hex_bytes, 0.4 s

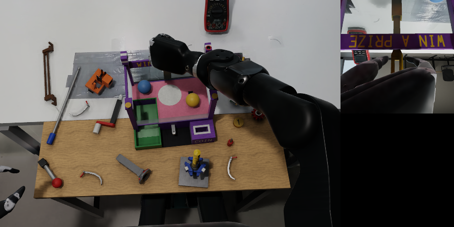R -31 690 482, -8 64 77, -99 -1 -10, 33, tips -6 85 169, -6 141 177, -16 97 119, -34 98 119, -51 98 109. L -337 659 138, 64 58 51, -30 -42 85, 30, tips -14 93 170, -15 147 177, 1 103 122, 22 107 121, 38 110 118. Camera 872, -3 92 40, 100 3 0

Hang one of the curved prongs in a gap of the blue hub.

8548416217F680C7F696D800800800800800800800800800800800800800800800800800800800800800A55800800800800800800800800800800800800800800800
